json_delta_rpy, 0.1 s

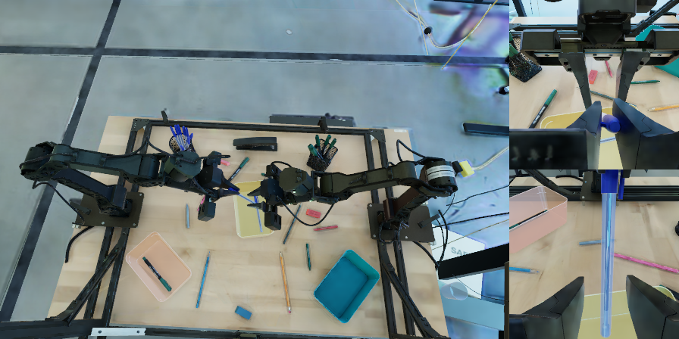R 2 7 176, 0 86 -51, 100 0 0, 28. L 1 58 242, 0 -87 -49, -100 1 -1, 8. Camera -298 -6 1039, 42 1 -91, 5 -100 1

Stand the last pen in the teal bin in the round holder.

{"right": {"position": {"x": -0.2, "y": -1.9, "z": 4.2}, "grip": 0.36}, "left": {"position": {"x": -0.2, "y": 1.8, "z": 4.0}, "grip": 0.00}}
